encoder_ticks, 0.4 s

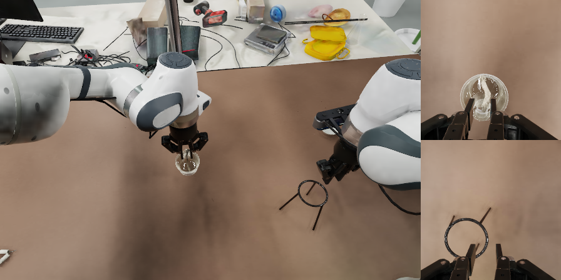R joints 13 -29 16 -162 10 133 10, 302 -367 188, -1 0 -100, 15 -99 0, 30. L joints -40 38 -10 -89 9 126 -53, 471 9 117, 0 1 -100, 0 -100 -1, 24. Camera -2 -12 811, 60 -7 -80, -12 -99 -1
2193,1717,2231,200,2167,3563,2163,30,1591,2484,1930,1037,2147,3477,1447,24

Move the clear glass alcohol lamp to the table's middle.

2193,1717,2231,200,2167,3563,2163,30,1591,2486,1930,1041,2147,3478,1446,0
